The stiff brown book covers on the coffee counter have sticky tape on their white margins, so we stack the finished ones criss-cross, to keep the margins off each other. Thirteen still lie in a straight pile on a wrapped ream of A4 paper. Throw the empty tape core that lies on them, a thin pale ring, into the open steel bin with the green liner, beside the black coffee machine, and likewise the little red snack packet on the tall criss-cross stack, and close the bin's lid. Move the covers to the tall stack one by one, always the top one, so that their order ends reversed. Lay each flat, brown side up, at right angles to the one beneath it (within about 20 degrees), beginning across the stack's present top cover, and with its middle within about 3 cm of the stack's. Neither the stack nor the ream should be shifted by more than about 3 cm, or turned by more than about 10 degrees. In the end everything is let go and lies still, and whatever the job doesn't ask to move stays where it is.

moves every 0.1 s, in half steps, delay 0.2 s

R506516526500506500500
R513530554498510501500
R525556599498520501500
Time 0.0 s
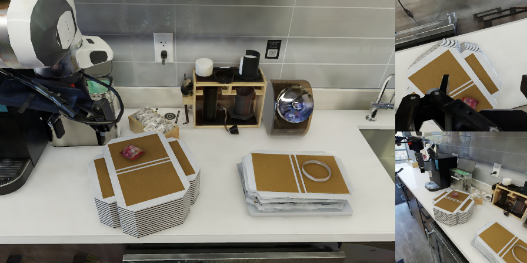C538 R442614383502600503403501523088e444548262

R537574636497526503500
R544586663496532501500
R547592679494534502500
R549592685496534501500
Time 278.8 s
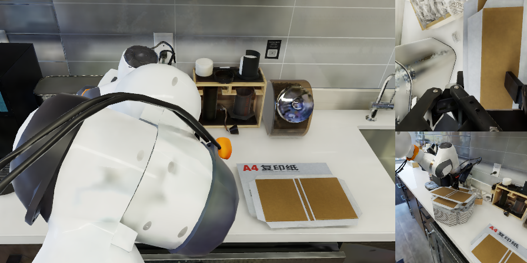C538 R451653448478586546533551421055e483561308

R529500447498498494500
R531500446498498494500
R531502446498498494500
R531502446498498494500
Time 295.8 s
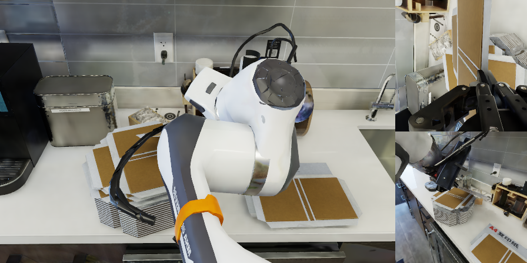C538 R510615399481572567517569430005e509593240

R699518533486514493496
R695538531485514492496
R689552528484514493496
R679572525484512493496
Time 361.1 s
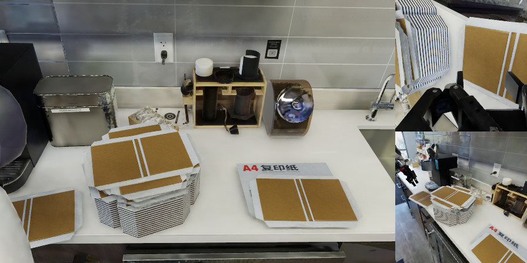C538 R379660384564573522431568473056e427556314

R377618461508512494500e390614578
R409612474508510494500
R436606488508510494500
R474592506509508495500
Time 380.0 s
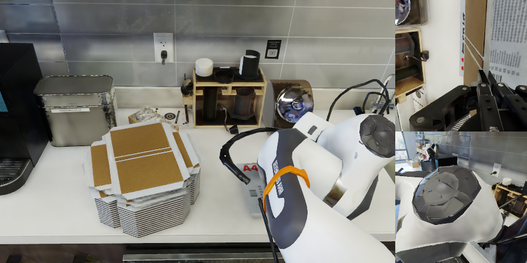C538 R562643406495577563505564423004e511581260

R409336521500494497497
R384360523502492499497
R361398524504492499497
R346426524507492499497
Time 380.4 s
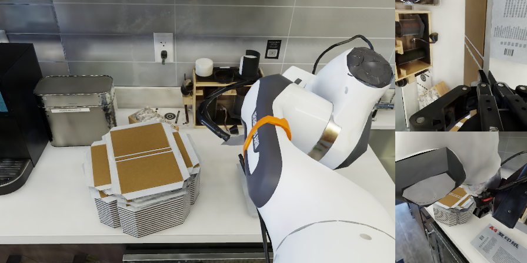C538 R549623408492581558509559420004e505573261

R336442522507492499497
R333446521510490500497
R333442524513492500497e479490478
R334438528516492500497
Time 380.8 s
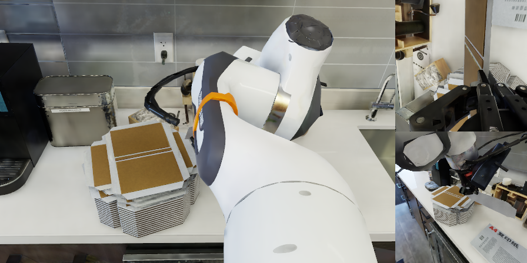C538 R524618411489584553515554417004e499568261

R332436530516492500497
R334434531516490500497
R335432533517490499497
R332428535518490500497
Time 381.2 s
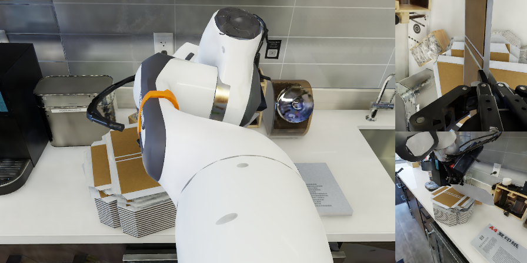C538 R497619413485585550520552417004e495565261

R336434537517490502497
R340440539517490502497
R392468527517494504497
R439494514518498506497
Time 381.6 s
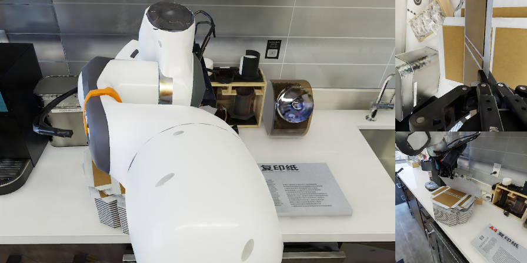C538 R471620415484586548526551418004e492561264

R486516483521500506497
R507536452522500508497
R515554436521498506497
R515566428521496506496
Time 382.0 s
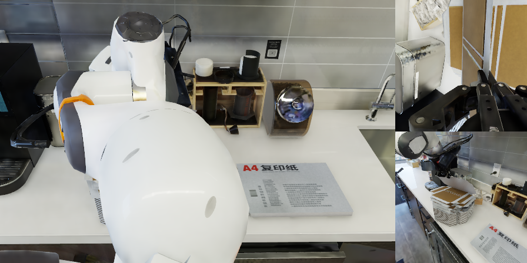C538 R462624416483585551526553420005e489559266

R510566437518496506494
R506562448518496506492
R502552462515494503490
R500542472514494501488
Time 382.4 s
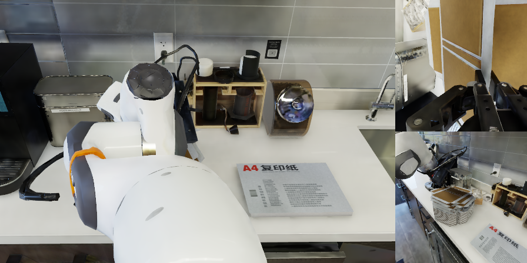C538 R465637407481581556524559423011e491563258

R497530481513494500487
R498524488512494498486
R499514496510496497485
R498508501507496496485
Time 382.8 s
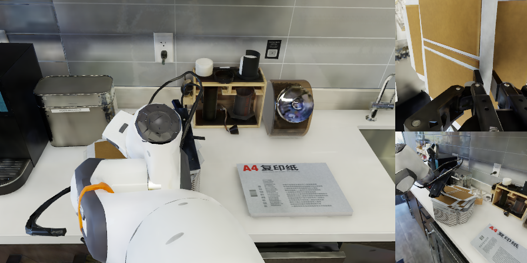C538 R466647403479579558522562425016e492564256

R499496506507496496490
R501486507509496495490
R500478510509496495490
R500476510509496495490
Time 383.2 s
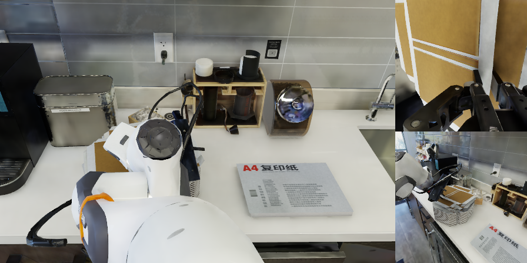C538 R466652401479579558522562425017e492563257

R500474510509496495490
R500474510509496495490
R500474510509496495490
R500474510509496495490
R500474510509496498490
R499474511507498499490
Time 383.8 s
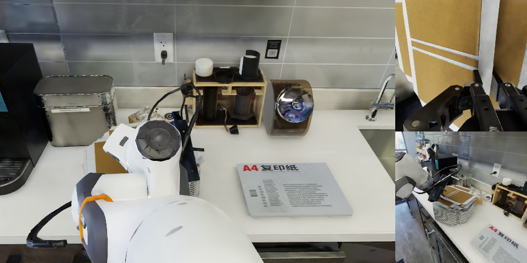C538 R466653401479579558523562425017e491563257

R499474511508498501490
R500476510506498501490
R501480507
R501484504
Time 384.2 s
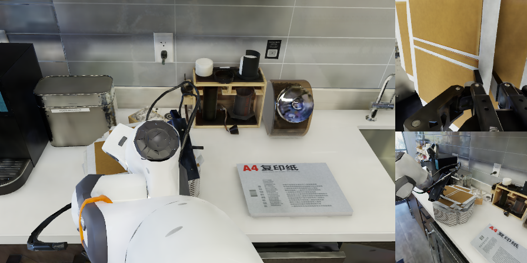C538 R466652401480578559525563426016e491563257

R503490503
R501496502
hold
hold
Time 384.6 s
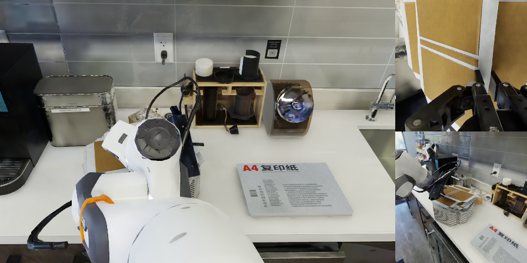C538 R466649402479576561525565428013e492564256

hold
R500504497
R500504497
R500504497
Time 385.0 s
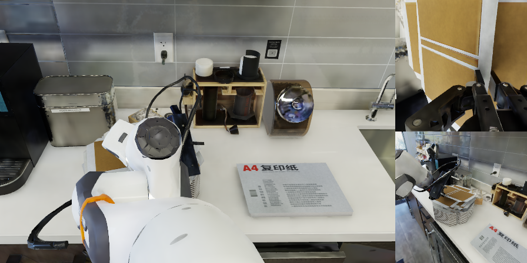C538 R466649403479576561525564428013e492564256

R500504497
R499504498
R499504498
R499504498500500500540
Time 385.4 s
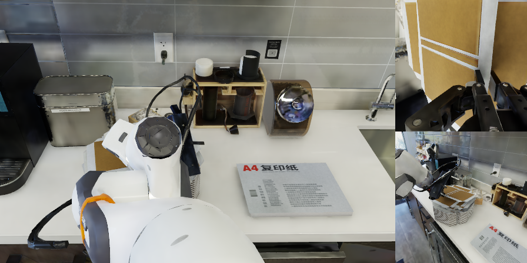C538 R466649402479577561525564428013e492564256

R500504500500500500540
R500504500500500500540
R499496506504502502531
R499492506504502502521
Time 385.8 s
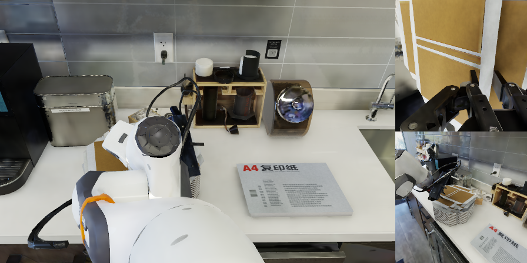C538 R466650402479578559526563426029e492564256

R499492506504502502512
R499492506
R499494506
R500496503
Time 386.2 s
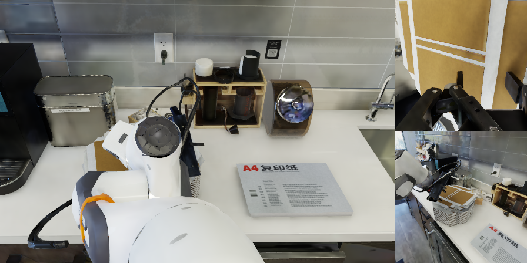C538 R466650402479578559526563427056e492564256

hold
hold
hold
hold
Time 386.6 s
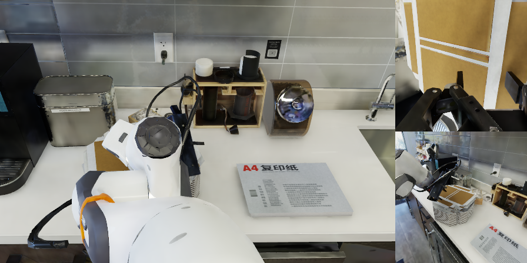C538 R466649402479577560525564427056e492564256

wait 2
R500498500
R500488497
R501480494
R503450487
R503424482
R507394474
R510374468
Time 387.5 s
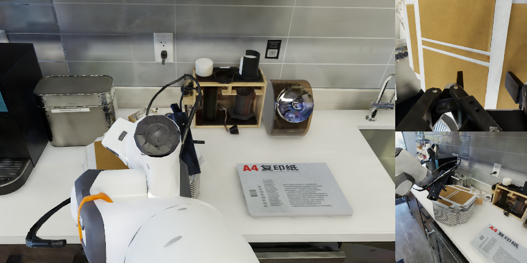C538 R466647402480577561525564427056e491564254

R512362467
R511360463
R510374465
R509390467
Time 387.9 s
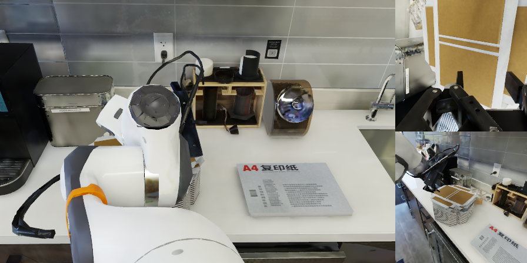C538 R467631399481577561525564427056e492569244

R506428476
R504460483
R504484489
R502494493
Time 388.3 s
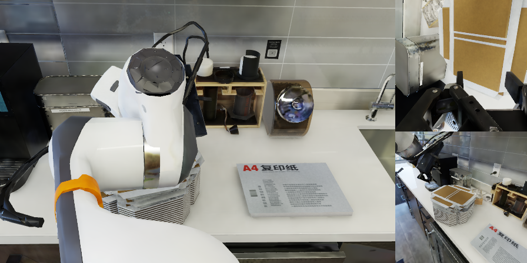C538 R468616396480576562524565428056e493574238

R502494493
R502492496
R500492497
R497494500
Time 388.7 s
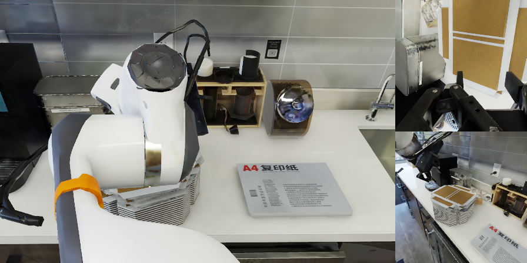C538 R469615395480577561524564427056e493575237

R496498501
hold
hold
hold
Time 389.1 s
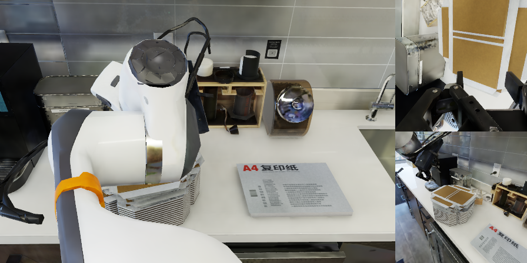C538 R469614394480577560525564427056e493576237

hold
hold
hold
hold
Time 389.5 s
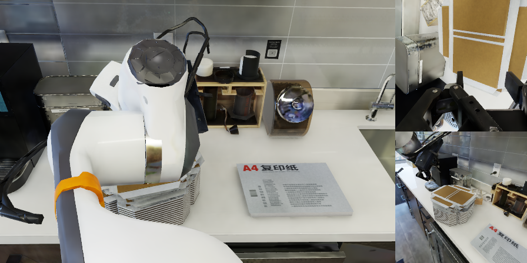C538 R468614394479577560525564427056e494576237

hold
hold
hold
hold
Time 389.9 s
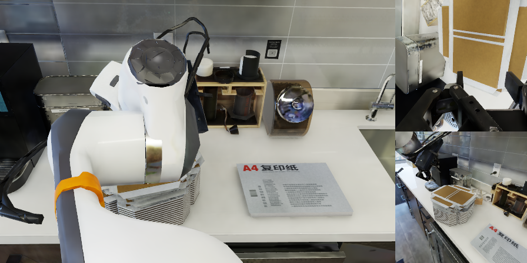C538 R468614394479577560525564427056e494576237

hold
hold
hold
hold
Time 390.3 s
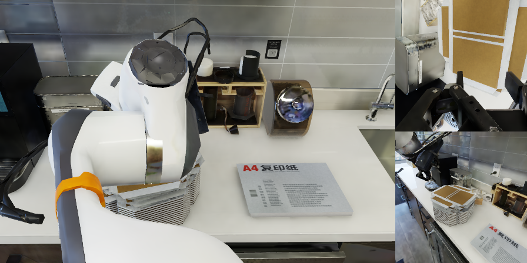C538 R469614394479577560524564427056e494576237

done
